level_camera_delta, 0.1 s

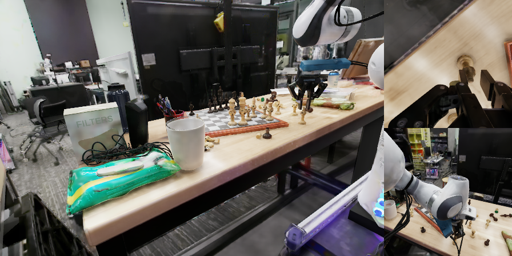R 424 192 729, 0 100 1, -99 -1 13, 24. Camera 266, -3 32 95, 100 8 0

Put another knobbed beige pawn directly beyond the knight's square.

R502503502499500500498
